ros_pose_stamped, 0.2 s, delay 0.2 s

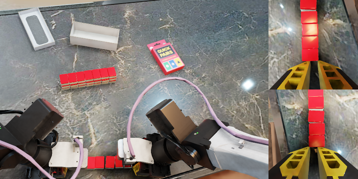R 148 -117 13, -2 46 -89, 100 -2 -3, 14. L 154 66 13, -4 -46 -89, -100 6 2, 14. Camera 3 15 693, 45 -18 -87, -9 -98 16
right_pose: {position: {x: 0.1476, y: -0.1171, z: 0.0134}, orientation: {x: -0.696, y: -0.678, z: -0.157, w: 0.177}}
right_gripper: {position: 0.0145}
left_pose: {position: {x: 0.1540, y: 0.0659, z: 0.0133}, orientation: {x: 0.668, y: -0.705, z: 0.156, w: 0.178}}
left_gripper: {position: 0.0141}

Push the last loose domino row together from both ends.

right_pose: {position: {x: 0.1544, y: -0.1089, z: 0.0162}, orientation: {x: -0.705, y: -0.670, z: -0.163, w: 0.166}}
right_gripper: {position: 0.0137}
left_pose: {position: {x: 0.1597, y: 0.0570, z: 0.0162}, orientation: {x: 0.675, y: -0.699, z: 0.163, w: 0.173}}
left_gripper: {position: 0.0137}
